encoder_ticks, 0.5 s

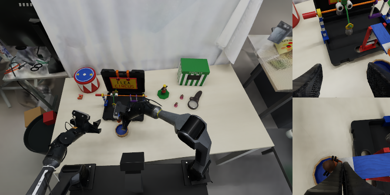R joints 43 109 -75 33 33 -55, 272 96 144, 14 59 -80, 98 -19 3, 0. L joints 1 49 -23 -44 25 55, 245 233 194, 71 -29 -64, -37 -93 0, 60. Camera -112 -33 950, 54 -3 -84, -5 -100 0
2537,3288,1191,2427,2419,1419,0,2056,2610,1789,1544,2335,2678,60

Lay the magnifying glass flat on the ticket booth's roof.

2550,3280,1204,2434,2401,1418,0,2056,2610,1789,1544,2335,2678,61
